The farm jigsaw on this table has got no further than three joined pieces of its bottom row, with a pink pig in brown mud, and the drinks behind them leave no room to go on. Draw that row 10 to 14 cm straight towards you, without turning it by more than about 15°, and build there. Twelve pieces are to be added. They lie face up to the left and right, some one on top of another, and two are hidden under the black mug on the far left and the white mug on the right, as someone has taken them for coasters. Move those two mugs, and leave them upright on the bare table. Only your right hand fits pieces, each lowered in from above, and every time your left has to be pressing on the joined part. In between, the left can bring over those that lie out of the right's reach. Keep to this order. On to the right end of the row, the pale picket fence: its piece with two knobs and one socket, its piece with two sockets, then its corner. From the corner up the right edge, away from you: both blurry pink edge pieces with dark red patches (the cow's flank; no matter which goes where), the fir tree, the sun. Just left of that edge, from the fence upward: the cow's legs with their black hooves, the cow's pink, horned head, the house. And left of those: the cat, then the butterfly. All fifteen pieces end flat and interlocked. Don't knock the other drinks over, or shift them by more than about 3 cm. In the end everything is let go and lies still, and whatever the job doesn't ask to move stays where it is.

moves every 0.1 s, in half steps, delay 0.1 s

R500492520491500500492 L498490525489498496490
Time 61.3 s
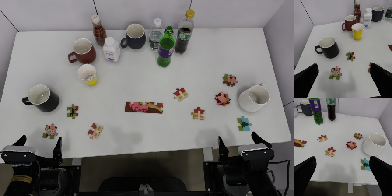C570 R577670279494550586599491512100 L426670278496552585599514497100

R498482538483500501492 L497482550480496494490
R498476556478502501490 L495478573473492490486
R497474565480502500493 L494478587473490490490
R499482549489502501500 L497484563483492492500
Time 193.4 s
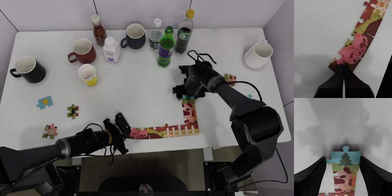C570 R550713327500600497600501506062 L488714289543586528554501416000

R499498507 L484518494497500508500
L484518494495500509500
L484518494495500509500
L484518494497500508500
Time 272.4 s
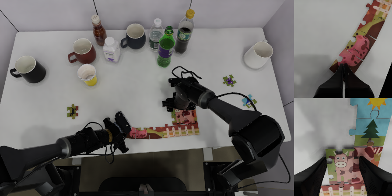C570 R541714315503600500600497507059 L488714290543586529555500417000

R501508497 L481516489494498507500
R501506497 L481516489494498507500
R501506497 L482516491494498507500
R501506497 L481516491494498507500
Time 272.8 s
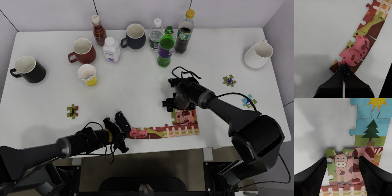C570 R541715315503600500600497507059 L488714290543586529555500417000

R501506497 L481516491494498507500
R501506497 L480516490494498507500
R502504499 L481516489494500507500
R502490499 L481516489494500507500
R499476498 L481516489494498507500
R495478498 L481516489494498507500
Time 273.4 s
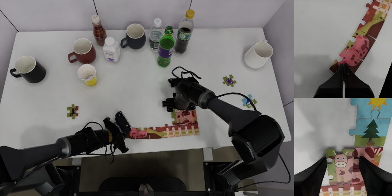C570 R541714315503600500600497507059 L488714290543586529555500416000

R489480501 L480518490494498507500
R488484503 L481516491494498507500
R490488502 L481516491494498507500
R497492504 L481516489494498507500
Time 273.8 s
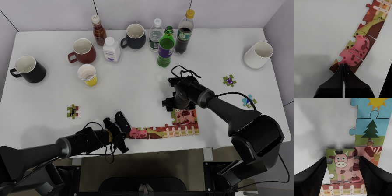C570 R540714315503600499600497507059 L488714290543586529555500417000

R503494505 L481516489494498507500
R501494506 L481516489494498507500
R500496504 L481516491494498507500
R499498503 L481516491494498507500
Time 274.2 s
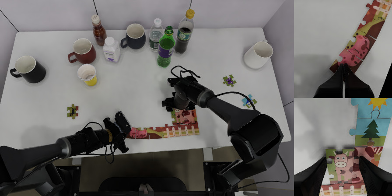C570 R540714315504600499600496507059 L488714290543586529555500417000

R499498503 L481516491494498507500
R499500503 L481516489494500507500
R499502503 L481516489494500507500
R499502503 L481516489494498507500
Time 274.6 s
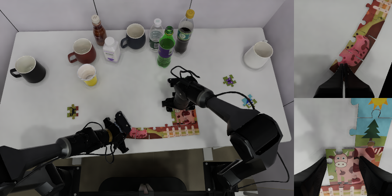C570 R540715315504600499600496507059 L488714290543586529555500416000

R499504503 L481516489494498507500
R499504503 L480518490494498507500
R499504503 L481516491494498507500
R499504503 L481516491494498507500
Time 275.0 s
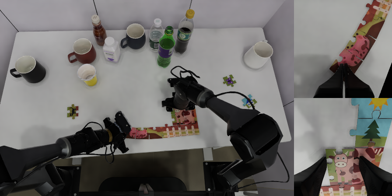C570 R540715315504600499600497507059 L488714290543586529555500417000

R499504503 L481516489494498507500
R501504502 L481516489494498507500
L481516489494498507500
R501504502 L481516491494498507500
L481516491494498507500
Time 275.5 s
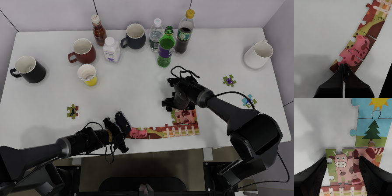C570 R540715315504600499600497507059 L488714290543586529555500417000

R500502500500500500514 L480518490494498507500
R500500500500500500508 L481516489494500507500
L481516489494498507500
L481516489494498507500
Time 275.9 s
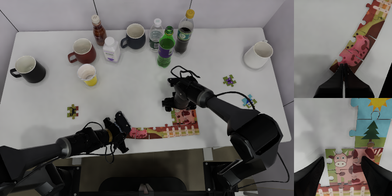C570 R540715315504600499600496507068 L488714290543586529555500417000

L482516491494498507500
L481516491494498507500
L480516490494498507500
L481516489494498507500
L481516489494498507500
L480518490494498507500
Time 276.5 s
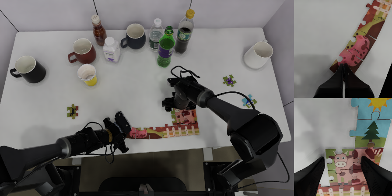C570 R540715315504600499600496507067 L488714290543586529555500417000

R499484498 L481516491494498507500
R499470498 L481516491494498507500
R520460500498496501500 L489502492494500507500
R537452505501492502500 L497486495494500507500
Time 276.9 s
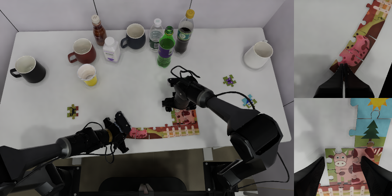C570 R541714314505600498600496508067 L488714290543586529555500417000

R561456511502488504500 L490476498493496508514
R574464512504484503500 L483468501494492505506
R574474507502484504500 L486462507496490502500
R578480506501484502500 L485460516497486499500
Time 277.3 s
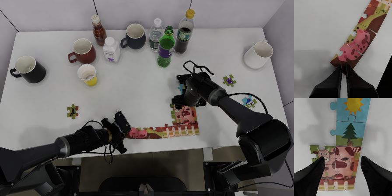C570 R551710317504600499599496514067 L485713288536590524556500417005

R580482506501482502500 L483462519497482499505
R584484509502482504500 L479464521497482499506
R559484508504486503500 L486470518498486496500
R559484508504486503500 L483476519499484498506
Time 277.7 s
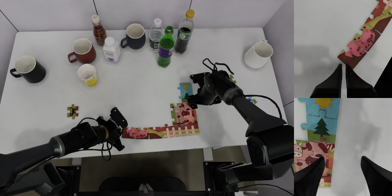C570 R565709317504600498597497523067 L481710290532592524562499422005

R566484509504486503500 L477478522497480499505
R580484511504482503500 L470480525497476499500
R557484509504486503500 L479480521499482498500
R556484511506486504504 L477480522499482498506
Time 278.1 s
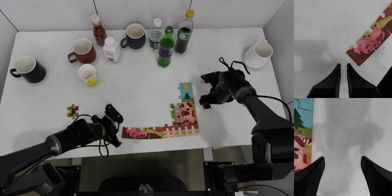C570 R578709318504600496595498532067 L476709292526594524570498429010

R566484513506486504500 L473482523497480499506
R580484515506482504500 L468482526497476499500
R558484515505486502500 L479482521499482498500
R558484519505486502500 L479482521499482498506
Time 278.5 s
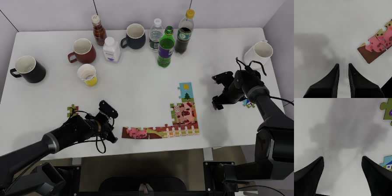C570 R588709318502600496592499538070 L471709294522595523576498435016

R567486520505486502500 L473480523497480499506
R582486519505482502500 L468482526496476502500
R560486516505486502500 L477482522499480498500
R560486516505486502500 L476484520497480499506
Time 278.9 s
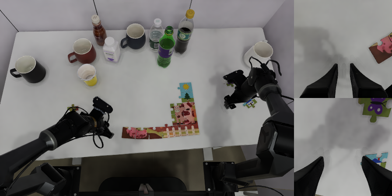C570 R599709320502600497589500546070 L466709297517596521582498443021

R568490517504486500500 L471484523497478499506
R579492518503484501500 L465484525496476502500
R571502515503484501500 L456486529495470503506
R561510513503486501500 L448486531491466504506
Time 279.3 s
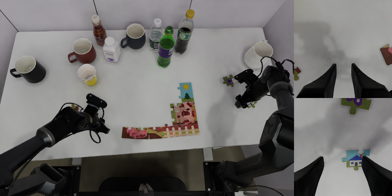C570 R613711322502600497584500554070 L459708300511597520589499454030

R536506510503492501500 L443490533488462503509
R519496511504496500500 L440490533488462503506
R507486514506500499500 L442492532488462503508
R504484514508500498500 L442492532488462503506
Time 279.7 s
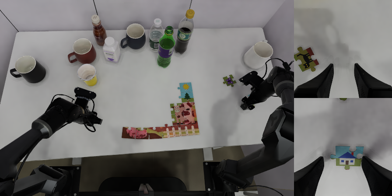C570 R616714321501600495582502557070 L450708304505599514595500470039

R504484514506500499500 L441492530486462502509
R504484514506500499500 L443492529487464501506
R502486510506500499500 L462490522491474500500
R503490505 L469494519493476499507
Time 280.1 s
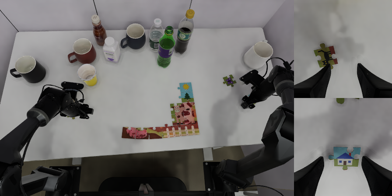C570 R617713323501600497582501557070 L439708309499600506600502491049

R501492502 L472496520495478498507
R501494502 L472498520496478500500
R501496502 L475496518496480500500
L484494514497486499500
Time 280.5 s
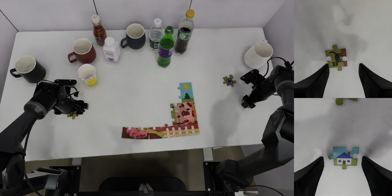C570 R617712323501600498582500557070 L434709311498600501600502501056

L488496512499490498500
L490500511501490497500
L490504511502490499500
L491504513502490499500
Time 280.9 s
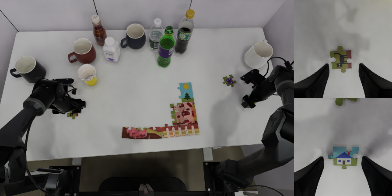C570 R617712323501600498582500557070 L432710311498600499600502504056

L491506513502490499500
L493502514504492498500
L498496514504494498500
L500494513505496497500
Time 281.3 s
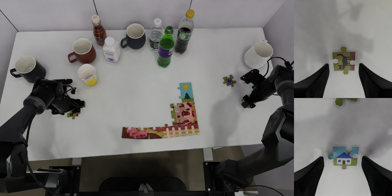C570 R617712323501600498582500557070 L431712311497600496600503507056

L500492513505496497500
L501492513505496497500
L501492513505498497500
L501492511
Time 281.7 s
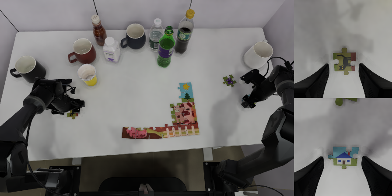C570 R617712323501600498582500557070 L431712311498600497600503508056

L502494508
L500496504
L501496502
hold
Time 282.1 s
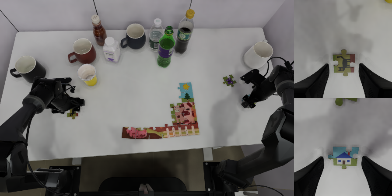C570 R617712323501600498582500557070 L431712312499600498600502509056

hold
R500506500500502500500 L501506502
R498512501500504500500 L501512502
R499516503500506500500 L501516502
R497516499498506501500 L501518497
R496522495496504502500 L500524491
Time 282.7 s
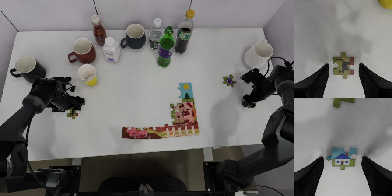C570 R617712324502600500583498556070 L431712314499600501600501509056

R495528494 L499528489
R495528494 L499528489
R494524492 L499522489
R494518492 L499516489
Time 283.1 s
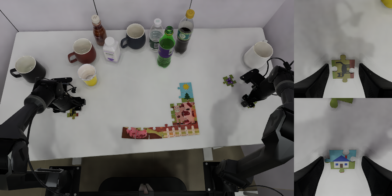C570 R617714325502600500583498555070 L431714314499600501600501509056

R494516492 L499512489
R494514492 L499512487
R494514492 L499510489
R495512494 L499506494
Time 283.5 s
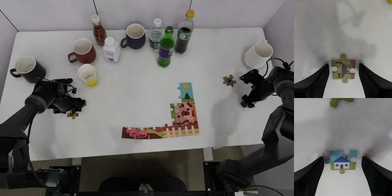C570 R617715324501600499584499555070 L431715313499600500600501509056

R496508495 L500504496
R498506496 L500504496
R498506496 L500504496
R498506496498502501483 L498504496499500503481
R496506497499502503483 L498504496499500503481
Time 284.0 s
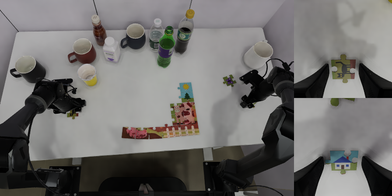C570 R617715324501600499584500555062 L431715313499600500600502509046

R496490497498500501492 L500488496498498501491
R498476496498500501494 L500474496498500501494
R483464497498504501494 L513462494498506501494
R471454498500506500494 L525450497501514502494
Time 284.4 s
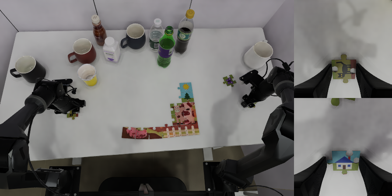C570 R617714323501600498584501554060 L431714312498600498600502509044

R446456499502512499504 L541454498503524501504
R427464499502514499500 L549462501503530501500
R438476496500512500500 L538472502503524501500
R435486493500514500490 L537478503503526501500
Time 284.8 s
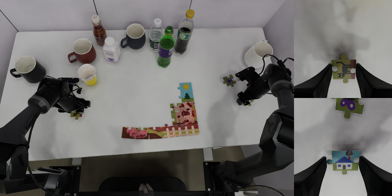C570 R609709324501600500587499549060 L438710312498600498600502498044

R428490492500516500490 L541482503503528501500
R419492492500518500504 L546484505504532500500
R415492493502518499490 L548486504503532501500
R415492493502520499493 L550490503503534501500
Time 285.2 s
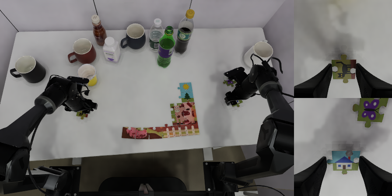C570 R594709322500600498592500540059 L446708311499600499598501481044

R419492496501520497493 L548492504501532502500
R420492498503520496493 L548492504501534502500
R417492497503520496490 L550490503502534504500
R420492495503518496490 L550490503504534503500
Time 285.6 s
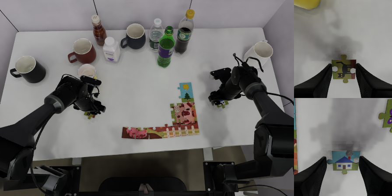C570 R580709321501600497596500529059 L454708311498600499593501464044

R420492495504518498490 L548490504503534501500
R420492495503518496490 L548492504501534502500
R421492497503518496490 L548492504501532502500
R421500497503518496490 L552490507501534502500
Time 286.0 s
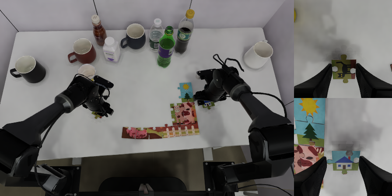C570 R565709320501600498598499518059 L463708311498600500586501449044

R420508500503518496490 L553490508503534501500
R428510503503516496490 L549490510503532501500
R456504505504510498490 L555490514503536501500
R480498509504504498490 L565490520503542501500
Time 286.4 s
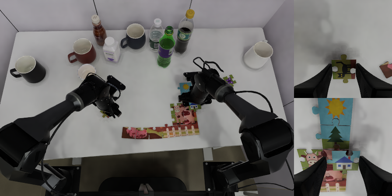C570 R555711319503600497600498509059 L470708312499600500577501436044

R494494511 L573490523503548501500
R499492512 L574490525503550501500
R500492509 L573490523504548503500
R501494506 L573490523504548503500
